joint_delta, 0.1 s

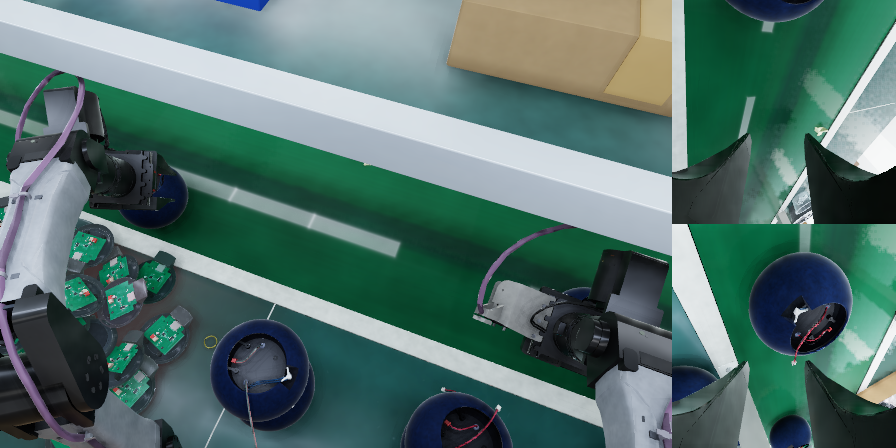R joints -1 90 77 -52 -1 -89, 373 -266 165, 42 2 -91, 91 -4 42, 41. L joints 34 98 89 -52 8 -77, 377 414 186, 46 15 -87, 83 28 49, 40. Camera 60 -17 809, 48 19 -85, 37 -93 0

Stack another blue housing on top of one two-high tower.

R475543556531493478501 L522560550513478458499
